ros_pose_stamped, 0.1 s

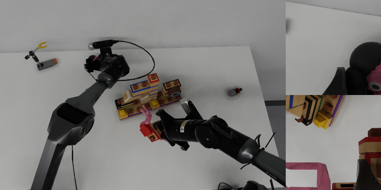R 217 -67 139, 28 50 -82, -64 -54 -55, 31. L 554 161 34, 54 49 -68, 36 -87 -34, 68. Camera 5 1 853, 43 -3 -90, -6 -100 1
right_pose: {position: {x: 0.2172, y: -0.0668, z: 0.1394}, orientation: {x: -0.877, y: 0.374, z: -0.033, w: 0.301}}
right_gripper: {position: 0.0311}
left_pose: {position: {x: 0.5541, y: 0.1609, z: 0.0342}, orientation: {x: -0.909, y: -0.117, z: -0.328, w: 0.229}}
left_gripper: {position: 0.0684}

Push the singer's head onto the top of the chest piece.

right_pose: {position: {x: 0.2271, y: -0.0663, z: 0.1502}, orientation: {x: -0.901, y: 0.321, z: -0.055, w: 0.286}}
right_gripper: {position: 0.0199}
left_pose: {position: {x: 0.5554, y: 0.1610, z: 0.0700}, orientation: {x: -0.907, y: -0.119, z: -0.336, w: 0.223}}
left_gripper: {position: 0.0568}
